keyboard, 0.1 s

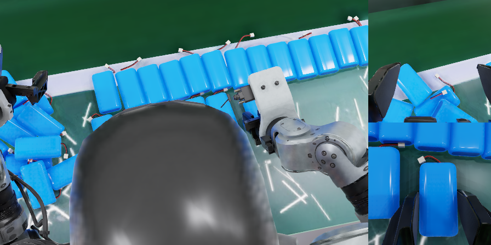R 121 738 273, -17 80 58, 96 -1 29, 36. L -252 662 309, 11 60 79, 99 -3 -11, 82. Camera 751, 0 94 33, 100 0 0

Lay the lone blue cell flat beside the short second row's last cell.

R> z13
